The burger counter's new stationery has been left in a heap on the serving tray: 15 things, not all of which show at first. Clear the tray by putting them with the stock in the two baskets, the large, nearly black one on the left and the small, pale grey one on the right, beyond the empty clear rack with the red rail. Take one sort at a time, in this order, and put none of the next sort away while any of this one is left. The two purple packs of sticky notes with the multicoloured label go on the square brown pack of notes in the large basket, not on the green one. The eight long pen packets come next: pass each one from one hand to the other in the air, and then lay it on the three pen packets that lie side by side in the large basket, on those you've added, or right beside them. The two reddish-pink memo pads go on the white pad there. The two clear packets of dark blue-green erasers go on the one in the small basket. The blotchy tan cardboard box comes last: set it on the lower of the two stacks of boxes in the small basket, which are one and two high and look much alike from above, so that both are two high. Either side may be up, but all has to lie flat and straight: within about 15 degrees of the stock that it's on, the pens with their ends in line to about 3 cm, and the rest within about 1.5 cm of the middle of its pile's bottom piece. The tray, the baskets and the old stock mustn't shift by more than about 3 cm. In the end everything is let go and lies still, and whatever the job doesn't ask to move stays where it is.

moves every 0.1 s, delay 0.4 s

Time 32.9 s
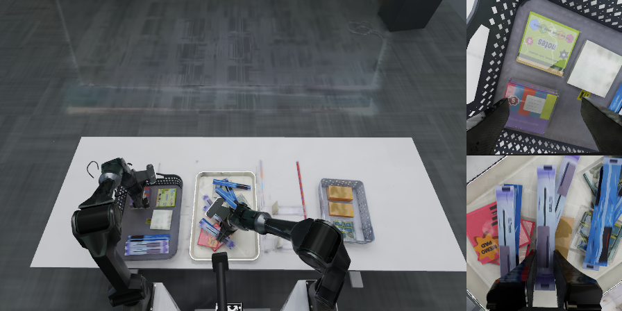C557 R488747330481596523559493580019 L407742357513599499541494409088

R493490497 L516492490497475503500
R492491497500500503490 L516493490497475503500
R491491496 L516493490497476503500
R490491496500500503490 L517493490498476502500
R489491496500500503490 L517493490498475502500
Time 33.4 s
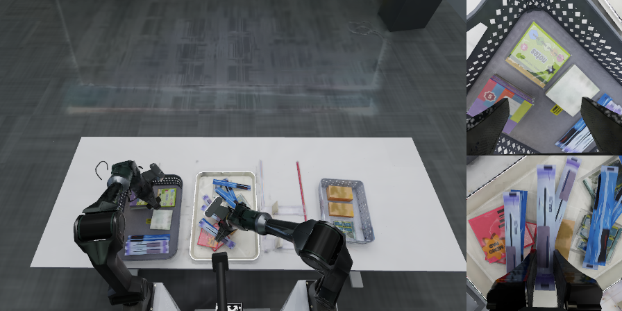C557 R487744330480595523559493580019 L416739353510599498570491429088

R489491497500500503490 L517493490497475503500
R489491497500500503490 L516492490497475503500
R490491497500500503490 L514493491498475503500
R490492497500500503490 L512493491498475502500
R490492497500500503490 L512494491499475502500
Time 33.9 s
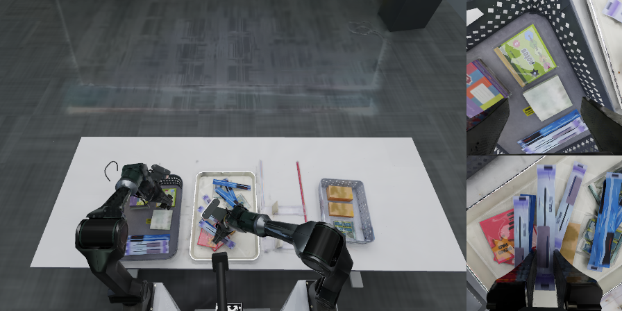C557 R484742328478595523558494581019 L424737349508600498590491457088

R489491497501501504490 L511494491499475502500
R489491496501501504490 L511494491500475503500
R488490496500500504490 L511494492500475503500
R488490498501499504490 L511494493500475503500
R488490499501499504490 L511494493500475502500
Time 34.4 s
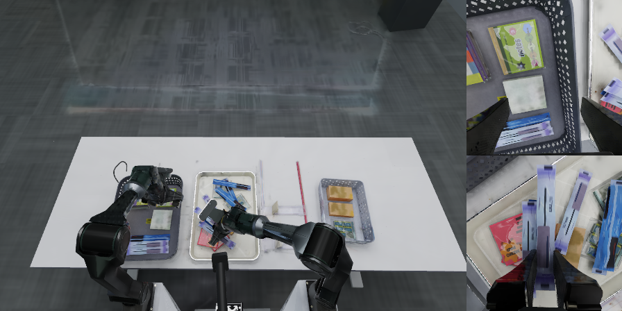C557 R481741326476594523557495582019 L432735346507600498599492490088

R488491498501500503490 L510494493500475502500
R487490497501500504490 L510494493500475503500
R488490497501500504490 L510493493500475503500
R489491498501499503490 L511493493500475503500
R488491498501499503490 L511493493500475503500
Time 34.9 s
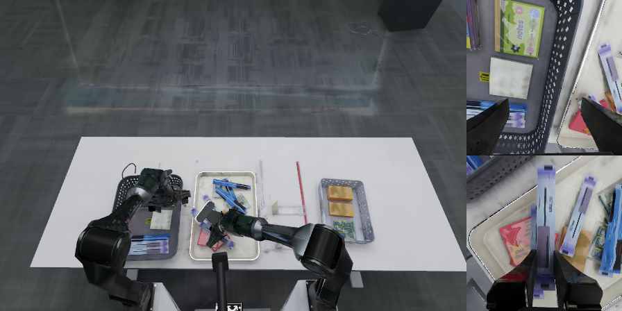C557 R478740324474594523557496582019 L438733343506600499597495525088

R488490498502499504490 L511493493500475503500
R489492498501499503490 L510492493500475502500
R489492498501499503490 L510492494501475502500
R488491498501499503490 L511491495501475502500
R488492498501500503490 L512491496501475503500
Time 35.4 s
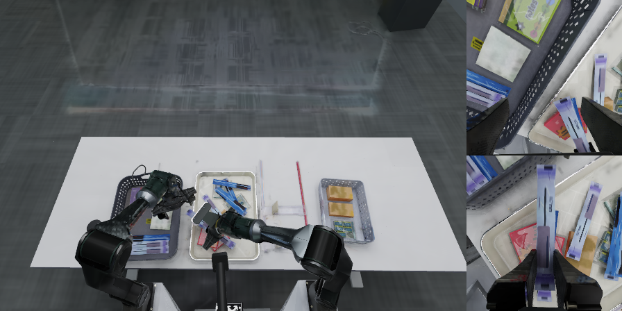C557 R475738322471593523557497582019 L444732339503600499582498557088

R491493499 L510497496501483502500
R494495501 L508503497501491502500
R496497502 L506507498502497502500
R496497502 L504509499
R496497502 L503510499
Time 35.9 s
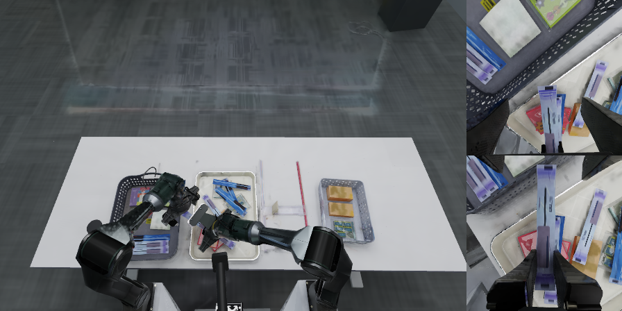C557 R472736321468592523556498583019 L450731335501600499559500581088

R496497502 L502509500
R497498502 L502509500
L501508500
L501508500
L500506501
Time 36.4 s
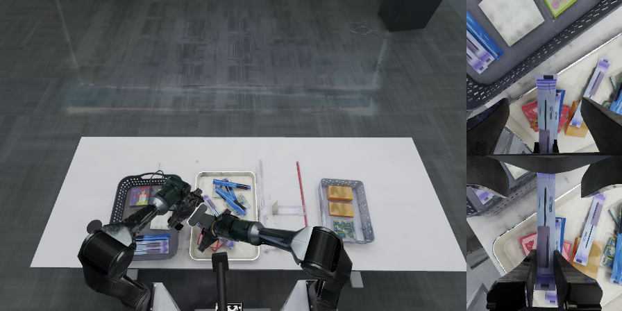C557 R471736321467591524556498583019 L454733333501600500555500584088

L498504502
L497503502
L497502502
L497502502
L497502502
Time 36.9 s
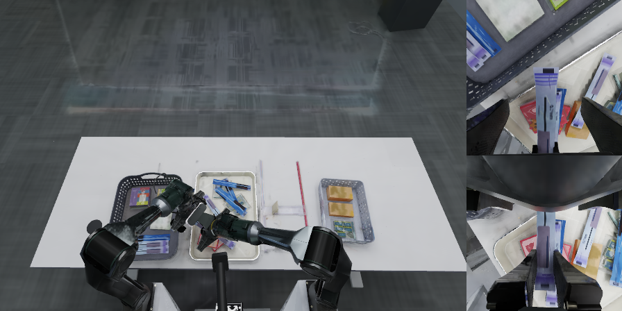C557 R470735321467591524556498583019 L455735332501600500554500584088

L497501502
L498501501
hold
hold
hold
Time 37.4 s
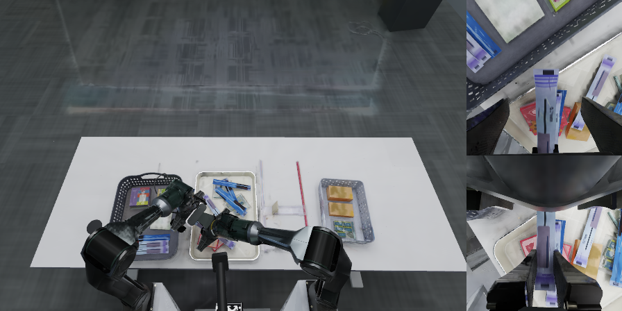C557 R470735321467591524556498583019 L455736333500600500554500584088

L500500500499500499460
L500499501499500499460
L501499501500500500460
L501499501500500500460
L501498501500500499469
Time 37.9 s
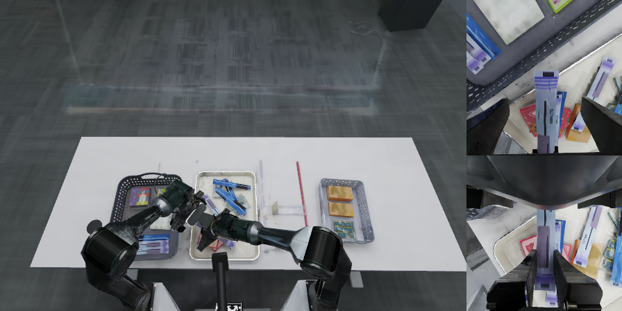C557 R470735321467591524556498583019 L454736333499600500555500584080

L501498501500500499486
L501498501500500499491
L501498501500500499491
L501498501500500500491
L501498501
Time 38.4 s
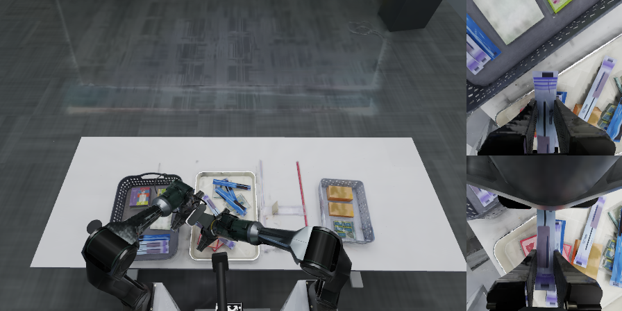C557 R470735321467591524556498583019 L454736333499600500555500584019

L501498501
L501498501
L501498501
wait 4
R501501499500499500520
R501501499500499500520
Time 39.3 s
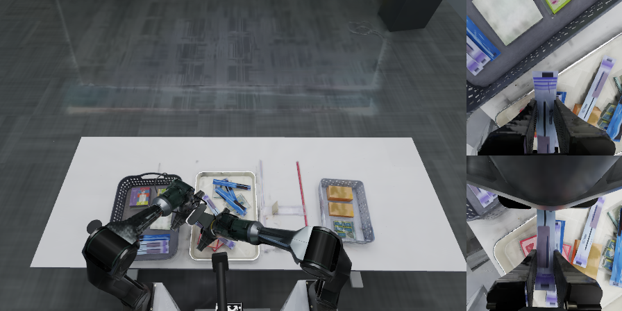C557 R470735321467591524556498583019 L454736333499600500556501583019

R501501499500499500513
L498502498
R506499496 L490502503
R509496494 L483502508
R511493493 L470502508500497500490
R509491493 L461502506500494500490
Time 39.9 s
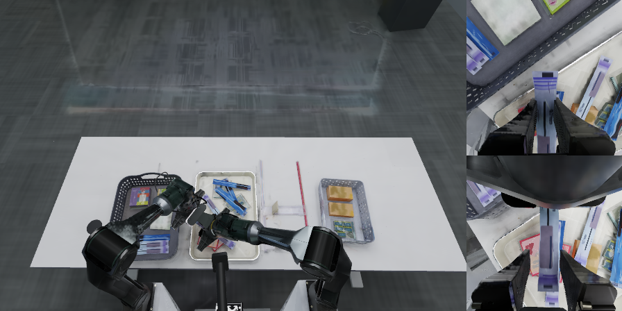C557 R471735321467591524556498583037 L455735334499600501555500584019

R507491494 L461503502500493500490
R507492494 L461502495501491500490
R507493494 L460502489501488501490
R508493493 L460502485501486501490
R507496495501501500500 L460503484501486501490
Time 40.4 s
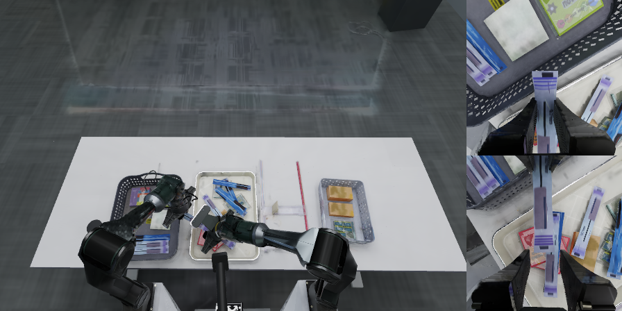C557 R475735319468592524555498583037 L445736336499600500550501587019

R507500498 L459503483501485501490
R508502500502501499500 L459503484501485501490
R508503501502501499500 L459506484502485502490
R507503502503501499500 L460509484502486502490
R506502502 L463511485501487502490
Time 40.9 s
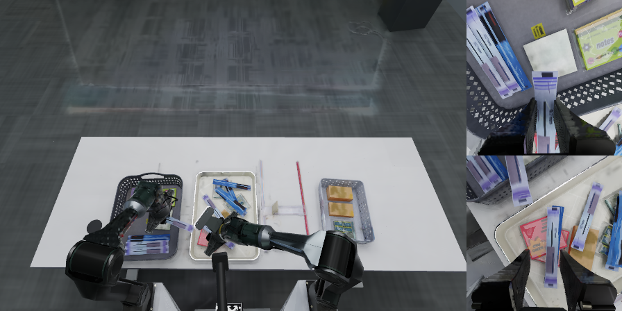C557 R477733317468591524555498583037 L429736331498600499533502595019

R504500501 L474509489501492501490
R503499501502500501500 L478508491501494501490
R502499501 L480507492501495501490
R502499501502501500500 L481507492501495502490
R502499501 L483507493501495502490
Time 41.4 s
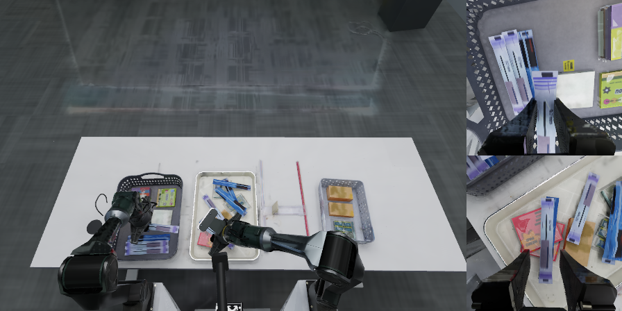C557 R481736318471592526556494583037 L414738325498600499509501600019

R502498501 L486506494501496501490
R502499500 L487505494501497501490
R502498500 L489505494
R501498501 L490506494500499501490
R501498501 L490505495500498501490
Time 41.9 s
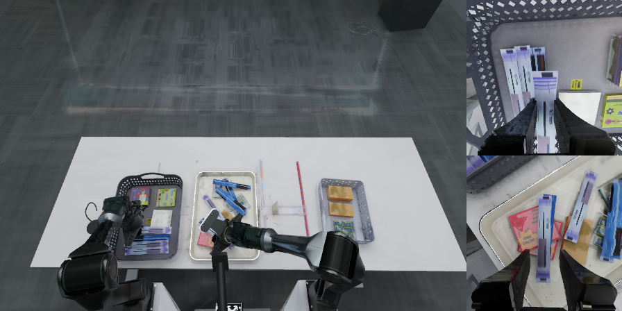C557 R482737318472592528557492582037 L408740322498600499499501600019

R501498501 L490505495
R500497501 L493505496
R500496501 L496505496
R499496501 L498504497
R499496501 L498504497
